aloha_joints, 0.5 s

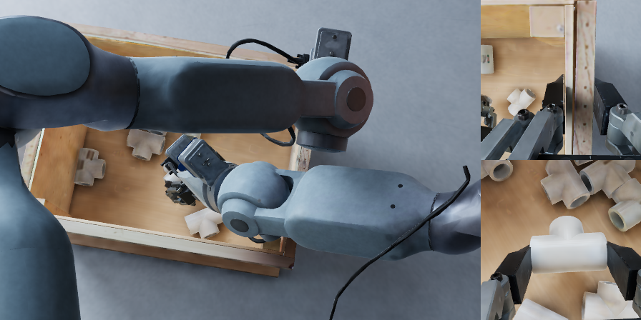R joints -19 80 -70 73 75 -26 28, 398 164 75, 32 40 -86, 75 -66 -3, 60. L joints 160 79 -92 -88 -151 8 -58, 457 -42 224, 24 -1 -97, -16 -99 -3, 20. Camera 131 63 1330, 22 0 -98, 0 -100 0
[2.788, 1.384, -1.597, -1.529, -2.642, 0.148, -1.007, 0.20, -0.325, 1.402, -1.219, 1.271, 1.312, -0.449, 0.481, 0.59]

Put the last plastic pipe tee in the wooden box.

[2.802, 1.386, -1.606, -1.520, -2.629, 0.145, -1.004, 0.00, -0.313, 1.434, -1.261, 1.193, 1.343, -0.424, 0.432, 0.19]
